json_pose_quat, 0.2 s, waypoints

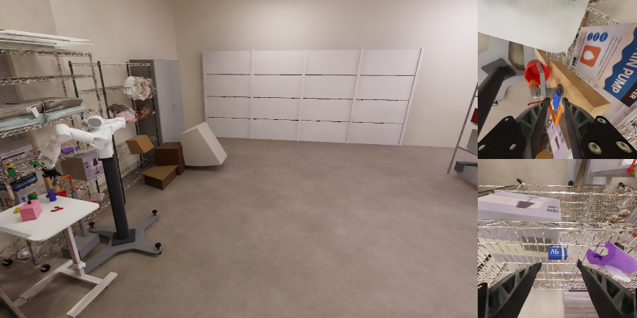R 304 -471 240, 47 -23 -85, 48 88 3, 65. L 425 124 98, 18 -48 -86, 88 -31 36, 26. Camera -412 2536 1026, -32 -88 -35, -94 35 0
{"right": {"position": [0.304, -0.471, 0.240], "rotation": [0.267, 0.243, 0.931, -0.055], "gripper": 0.065}, "left": {"position": [0.425, 0.124, 0.098], "rotation": [0.260, 0.808, 0.525, -0.056], "gripper": 0.026}}

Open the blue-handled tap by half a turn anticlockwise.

{"right": {"position": [0.304, -0.471, 0.239], "rotation": [0.261, 0.243, 0.933, -0.056], "gripper": 0.066}, "left": {"position": [0.427, 0.121, 0.098], "rotation": [0.249, 0.823, 0.508, -0.053]}}
